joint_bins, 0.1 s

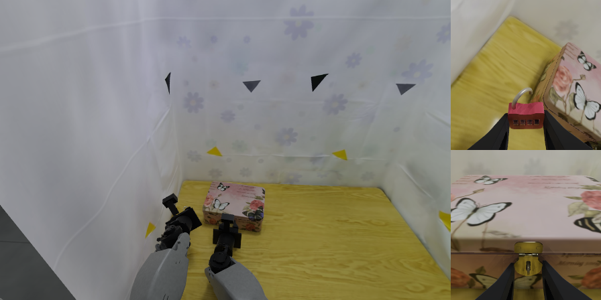R joints -20 4 36 59 -17 3 -43, 724 39 51, 96 -18 -21, -19 -98 0, 25. L joints 8 10 -11 -93 51 26 -31, 703 197 125, 87 -1 -50, 24 -87 43, 31. Torso joints -280. Base. Camera 152 61 776, 83 0 -55, 0 -100 0

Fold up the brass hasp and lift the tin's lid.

129 129 125 134 122 114 128 65 128 128 128 128 128 128 128 55 128 128 128 128
